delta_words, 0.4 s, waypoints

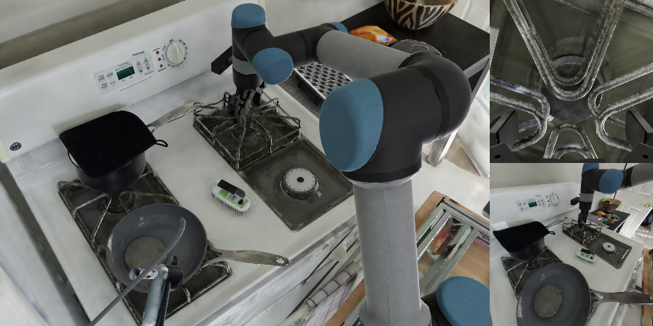R 12 857 905, 0 100 0, 56 0 83, 85. Camera 921, 0 76 65, 100 -1 0

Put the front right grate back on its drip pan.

R down 1 near 1 close 40
